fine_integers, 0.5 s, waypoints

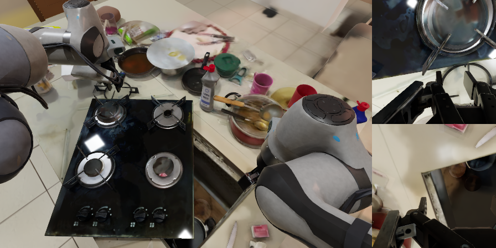R 338 -203 185, 0 0 -100, -50 87 0, 88. L 717 317 139, 2 1 -100, 17 99 1, 35. Camera 150 0 764, 54 2 -84, 4 -100 0
33815,-20347,18479,8127,-30325,40,8784,71683,31710,13898,2657,31065,158,3514

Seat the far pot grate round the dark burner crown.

33807,-20343,18478,8123,-30323,34,8800,74191,35985,13330,376,31471,143,3549
